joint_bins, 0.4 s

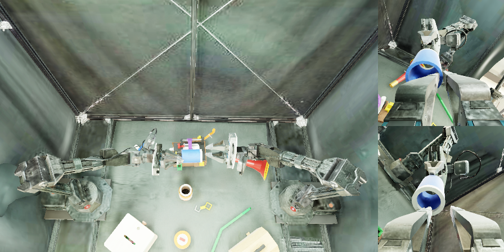R joints -40 -9 48 -53 -57 -19, 146 -64 281, -5 100 4, 55 0 84, 27. L joints 28 -13 49 41 -46 -61, 107 42 284, 0 -100 0, -87 0 50, 4. Camera -229 12 1245, 45 0 -89, 2 -100 1

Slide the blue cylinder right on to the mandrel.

131 130 126 131 130 126 126 128 128 128 128 128 128 0
